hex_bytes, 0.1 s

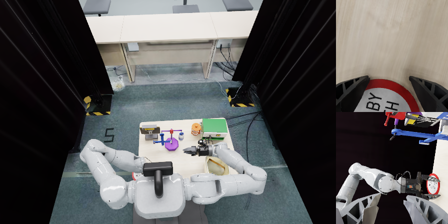R 97 1154 445, -100 6 2, 6 100 7, 40. L -175 1401 372, 16 99 5, 30 0 -95, 60. Camera 1414, -1 83 56, 100 2 0

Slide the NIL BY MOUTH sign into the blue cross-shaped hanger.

8008008008008008007A87ED7FB7FE8008008003E7
